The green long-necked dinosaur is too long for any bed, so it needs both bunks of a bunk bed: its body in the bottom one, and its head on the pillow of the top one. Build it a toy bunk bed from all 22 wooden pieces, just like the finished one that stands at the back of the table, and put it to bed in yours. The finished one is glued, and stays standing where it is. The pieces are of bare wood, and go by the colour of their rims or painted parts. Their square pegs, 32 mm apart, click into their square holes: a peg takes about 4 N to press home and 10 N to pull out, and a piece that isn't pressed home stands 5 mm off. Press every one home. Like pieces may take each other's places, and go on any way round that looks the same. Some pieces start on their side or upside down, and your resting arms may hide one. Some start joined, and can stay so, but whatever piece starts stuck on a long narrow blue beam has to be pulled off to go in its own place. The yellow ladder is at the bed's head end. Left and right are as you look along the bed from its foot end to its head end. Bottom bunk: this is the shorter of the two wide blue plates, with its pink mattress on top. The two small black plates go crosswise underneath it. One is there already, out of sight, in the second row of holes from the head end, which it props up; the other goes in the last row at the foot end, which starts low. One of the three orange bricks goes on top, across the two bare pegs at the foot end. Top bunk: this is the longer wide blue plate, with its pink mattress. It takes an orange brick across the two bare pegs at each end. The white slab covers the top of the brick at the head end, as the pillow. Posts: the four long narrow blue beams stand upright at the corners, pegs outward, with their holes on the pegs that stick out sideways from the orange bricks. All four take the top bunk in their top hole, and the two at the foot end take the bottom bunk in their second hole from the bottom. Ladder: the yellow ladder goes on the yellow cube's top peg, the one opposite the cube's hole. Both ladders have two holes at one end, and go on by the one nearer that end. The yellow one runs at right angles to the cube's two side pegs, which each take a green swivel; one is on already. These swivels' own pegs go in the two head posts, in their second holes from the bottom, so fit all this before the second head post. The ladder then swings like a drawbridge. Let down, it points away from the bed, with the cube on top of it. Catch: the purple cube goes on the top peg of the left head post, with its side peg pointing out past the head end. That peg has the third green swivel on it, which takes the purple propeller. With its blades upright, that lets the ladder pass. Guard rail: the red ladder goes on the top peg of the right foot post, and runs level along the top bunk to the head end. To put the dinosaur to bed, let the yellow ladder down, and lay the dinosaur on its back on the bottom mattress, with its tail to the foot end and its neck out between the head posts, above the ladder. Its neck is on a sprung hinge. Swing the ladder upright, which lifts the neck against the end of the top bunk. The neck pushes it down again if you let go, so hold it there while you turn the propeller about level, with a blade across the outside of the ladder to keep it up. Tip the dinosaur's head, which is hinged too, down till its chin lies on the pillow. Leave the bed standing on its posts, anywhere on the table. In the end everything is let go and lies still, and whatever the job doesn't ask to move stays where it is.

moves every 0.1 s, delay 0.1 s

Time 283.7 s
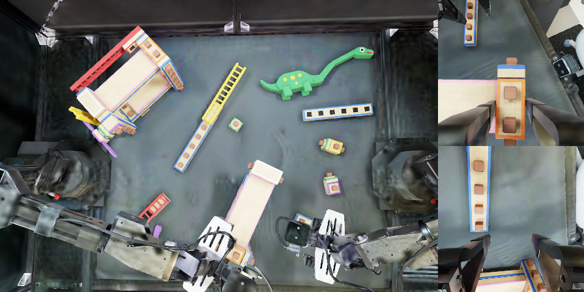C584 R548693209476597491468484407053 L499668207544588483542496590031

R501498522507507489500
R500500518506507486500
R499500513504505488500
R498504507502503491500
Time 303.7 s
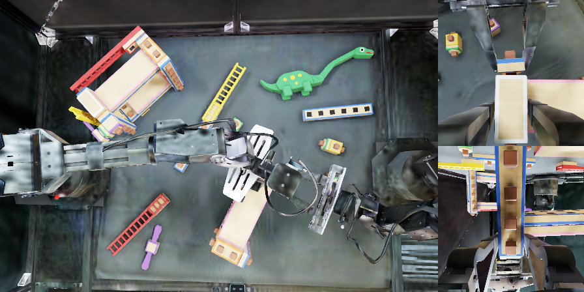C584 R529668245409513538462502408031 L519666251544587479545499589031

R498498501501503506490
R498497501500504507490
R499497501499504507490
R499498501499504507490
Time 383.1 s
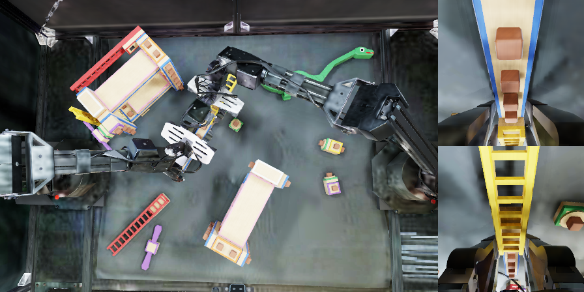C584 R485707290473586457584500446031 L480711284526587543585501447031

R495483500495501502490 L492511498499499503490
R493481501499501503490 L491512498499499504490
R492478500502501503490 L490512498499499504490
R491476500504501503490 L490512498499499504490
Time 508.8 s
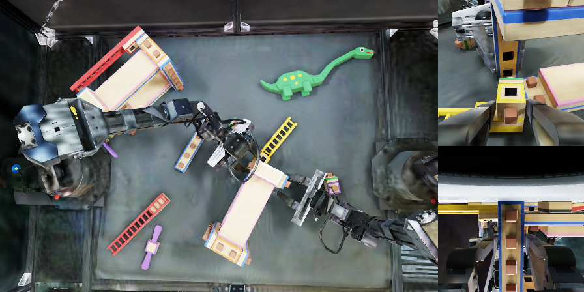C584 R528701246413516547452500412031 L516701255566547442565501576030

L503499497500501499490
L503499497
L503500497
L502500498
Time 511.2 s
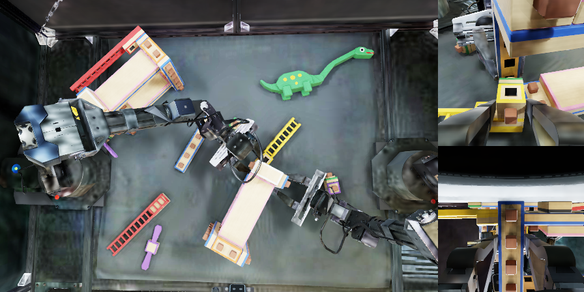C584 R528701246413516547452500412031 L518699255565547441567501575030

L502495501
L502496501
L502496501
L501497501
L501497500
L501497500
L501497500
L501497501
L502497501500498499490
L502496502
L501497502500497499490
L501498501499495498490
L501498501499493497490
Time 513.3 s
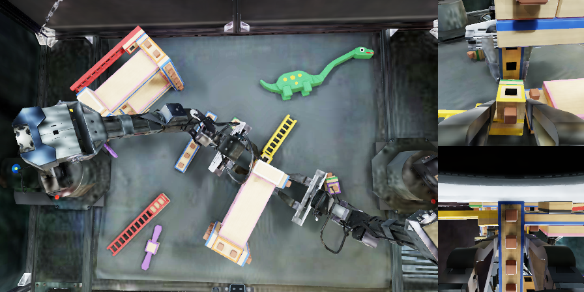C584 R528700246413516547452500412031 L518699254578535448556499583031

L498507499497495496490
L498508498498495496490
L497510498499495495490
L497511498499495496490
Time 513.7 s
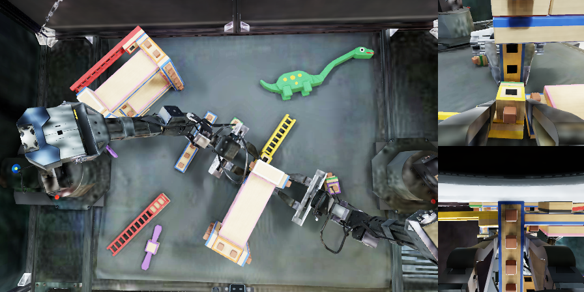C584 R528700246413516547452500412031 L518699253582529451552498585031

L497511497499495496490
L497512497499495496490
L497511497498497499490
R498500499 L497510497497498502490
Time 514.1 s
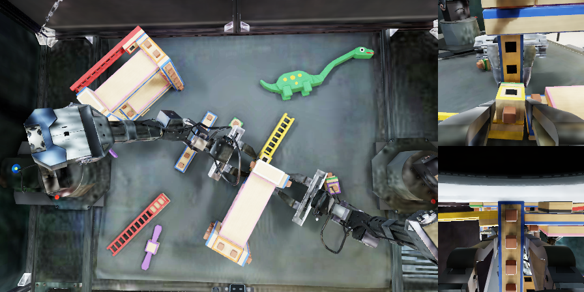C584 R529700246414516548452500412031 L518699253587521455547495588030

R498500500 L497510497498499503490
R498500500 L498510497499500503490
R498500500 L497510497499500503490
R498500500 L497510497499500503490
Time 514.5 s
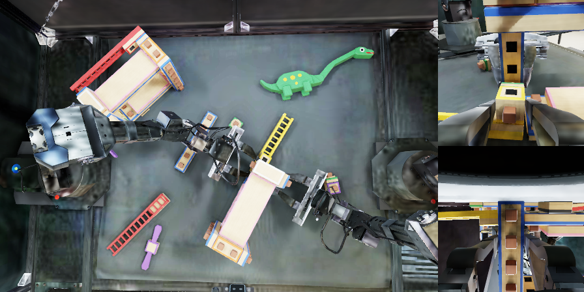C584 R529701246414516548452500412031 L518699253587521455547496588030

R498500500 L497510497500500503490
R498500500 L497510497500500503490
R498500500 L497510497500500503490
R498500500 L497510497
R498500500 L495506498
R498500500 L494502500499500502490
R498500500 L492498501
R498500500 L490496502499500501490
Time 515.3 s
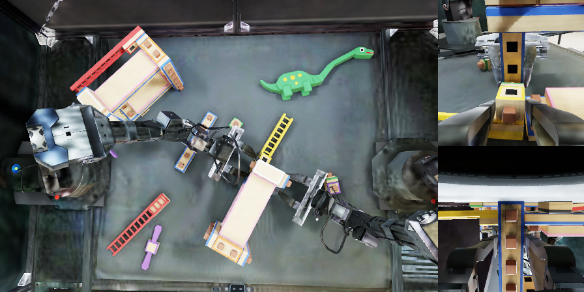C584 R529701246414516548452500412031 L518699253587521455546497589030

R498500500 L492489504
L494484506
L497479507
L498482507500502501490
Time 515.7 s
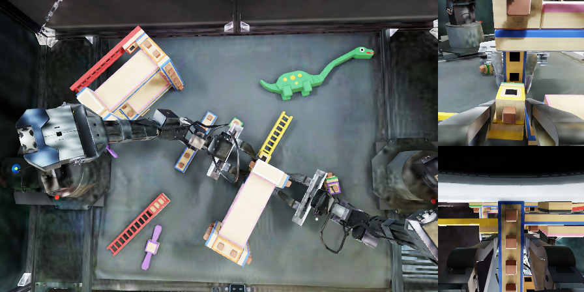C584 R528700246413516547452500412031 L517695254587520455546499589030

L501489511
L502495514
L502500514
L500503510
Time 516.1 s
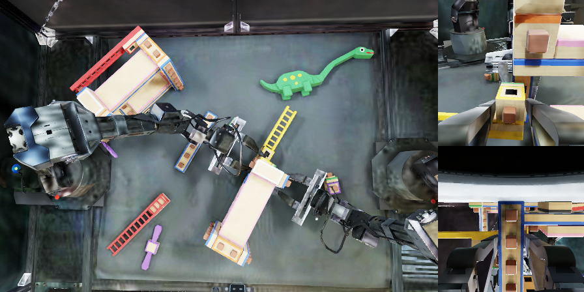C584 R528701246413516547452500412031 L519689258587519454547499588030

L499506508
L499508508
L499508509
L500508509
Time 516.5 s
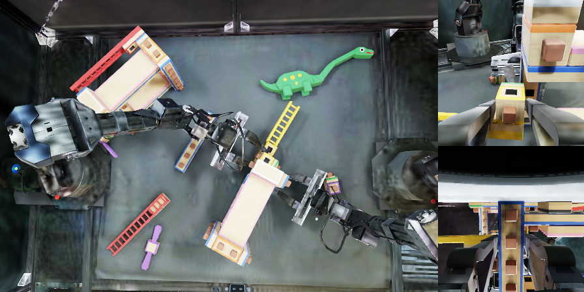C584 R528701246413516547452500412031 L520688260587519454547498588030

L500509510
L499509508
L497509505
L496509503
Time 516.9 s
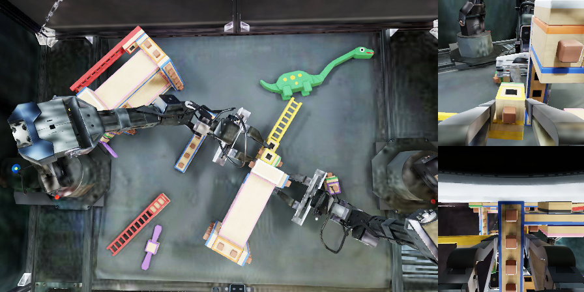C584 R528701246413516547452500412031 L522688262587519454547498588030

L496509502
L495510502
L496509502
L496507502
L497505501
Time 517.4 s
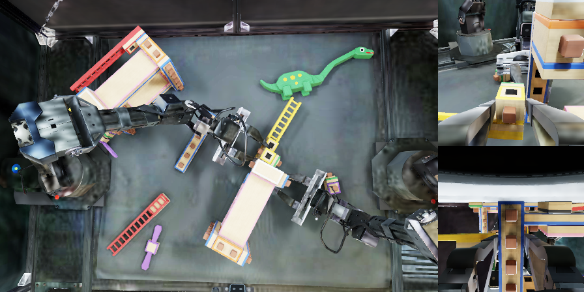C584 R528701246413516547452500412031 L521689262587520454547498588030

L498503500
L498503499
L498503500
hold
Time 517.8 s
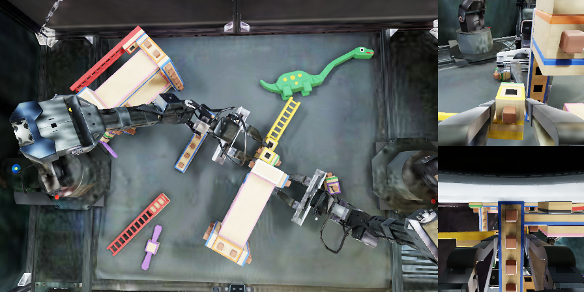C584 R528701246413516547452500412031 L521690263586520454547499588030

hold
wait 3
L495506495499498497490
L490512490497496494490
L491510490497497495490
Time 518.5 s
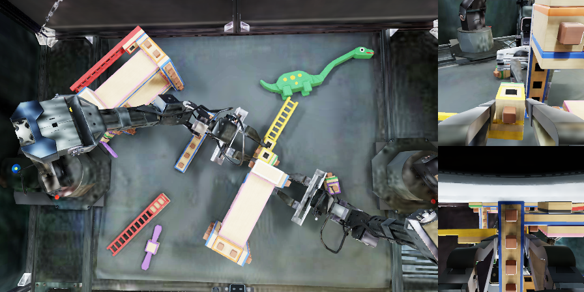C584 R528701246413516547452500412031 L519692263588518456545498590030

L492509488496497495490
L492508488497497495490
L492509487497498495490
L494508488498499496490
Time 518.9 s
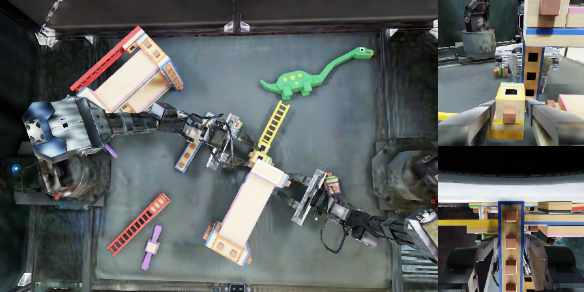C584 R528701246413516547452500412031 L516696260591511460541499591030

L496507491
L499507494
L500508495
L500508495
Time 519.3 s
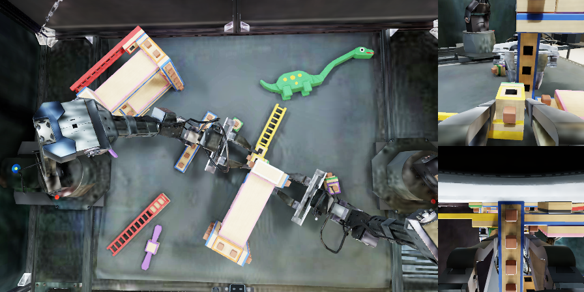C584 R528701246413516547452500412031 L515698259591509461540500592030

L500506495
L501504495
L501502494
L501500495
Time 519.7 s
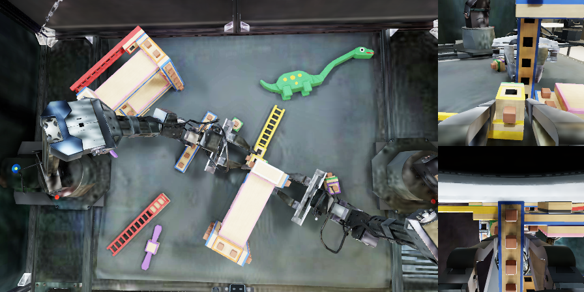C584 R528701246413516547452500412031 L515701259591510461539500592030

L502498495
L502498495
L502498495
L502498495
L502498496
L501499498
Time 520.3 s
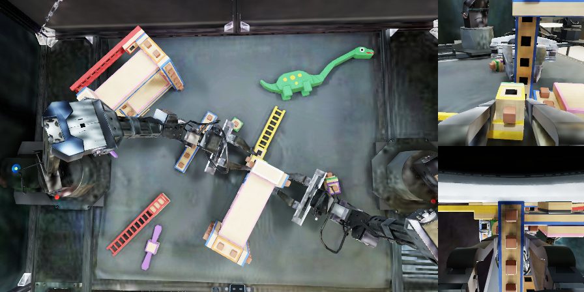C584 R528701247413516547452500412031 L515701258591509460540500591030

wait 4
L500501500
L501501499500500501490
L501501499501500502490
L501502499
L501500499501500502490
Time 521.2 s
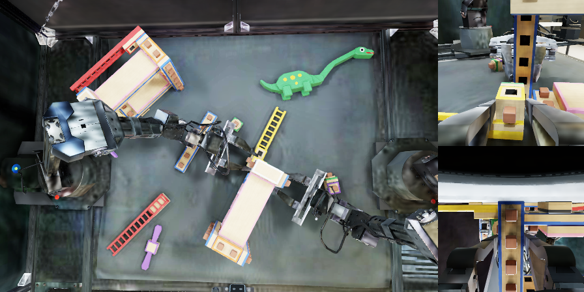C584 R528701247413516547452500412031 L515702258591510460540499591030

L502499499501500502490
L502499499
L502498499501500502490
L501497499
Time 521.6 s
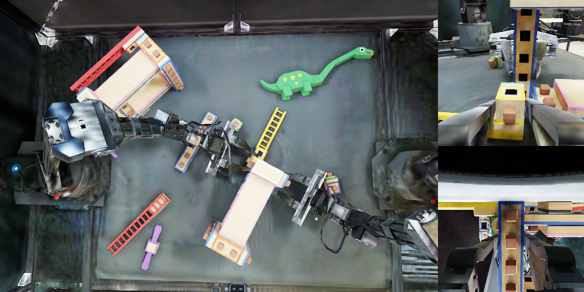C584 R528701247413516547452500412031 L515703258591513460541499591030

L500500500500500500490
hold
hold
hold
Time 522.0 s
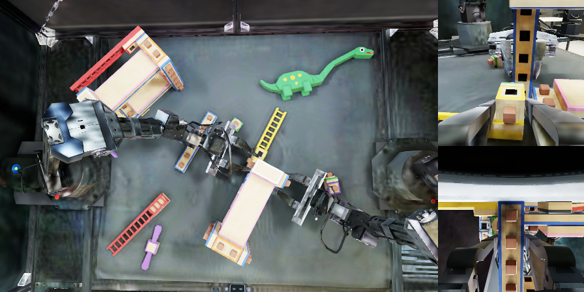C584 R528701247413516547452500412031 L515703257591513460541499591030

hold
L500500501500500501514
L500500500500500501509
L501499500500500500508
hold
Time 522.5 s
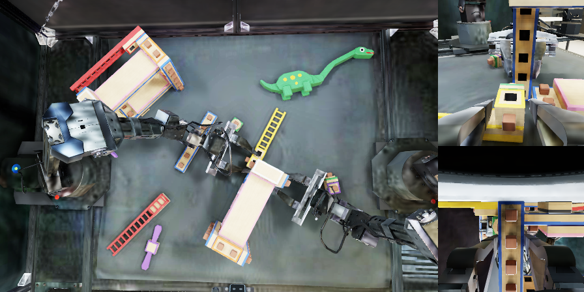C584 R528701247413516547452500412031 L515703257591513460541499591039

hold
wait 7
L502499500501501502500
L503497498501503503500
L505494497502505503500
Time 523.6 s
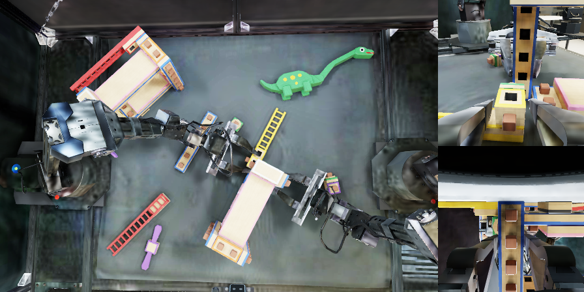C584 R528701247413516547452500412031 L516703257590516458542500591039

L506492497503506502500
L505494499502504501500
L503495501
L501496503
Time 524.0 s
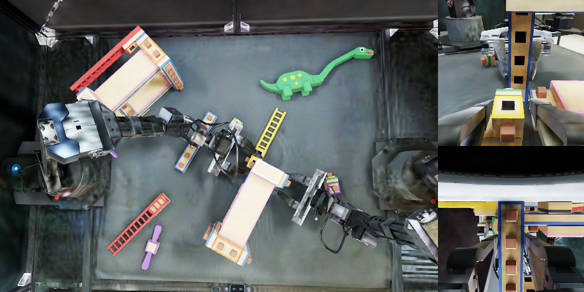C584 R528701247413516547452500412031 L517702256587518454547500588039

L501496503
L501496504
L501496504
L500497503
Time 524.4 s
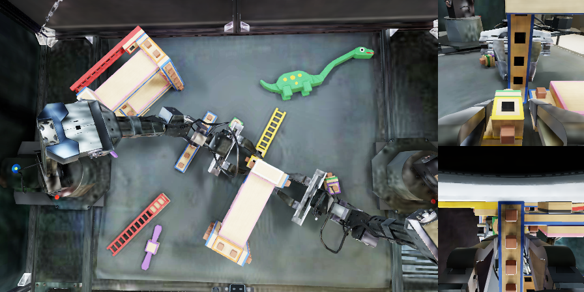C584 R528701247413516547452500412031 L517702256587518454547499588039

L501498502
hold
hold
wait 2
L500500500500500500461
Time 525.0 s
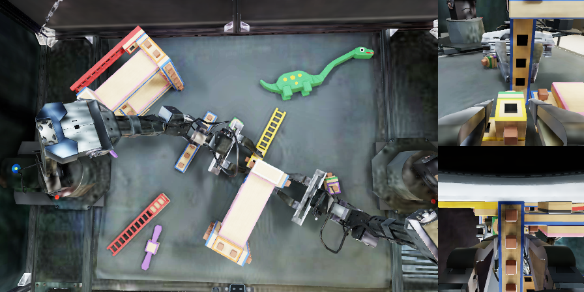C584 R528701247413516547452500412031 L518701256587518454547499588039

L500500500500500500461
L500500500501500500470
L500500500501500500470
L500499500500500500470
